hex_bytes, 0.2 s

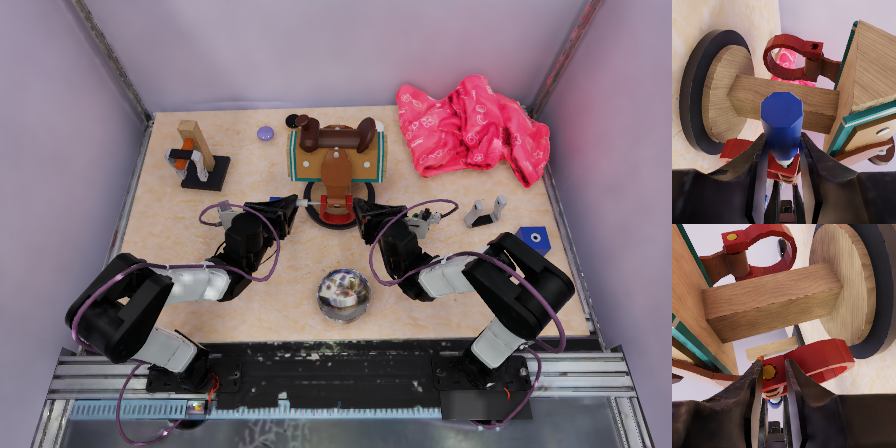R 32 826 510, -22 25 94, -2 97 -26, 20. L -127 821 516, 23 26 94, 4 -97 26, 22. Camera 951, -3 87 49, 100 3 0

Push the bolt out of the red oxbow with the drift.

800800800800800800C4A8027F8801800800800E6F
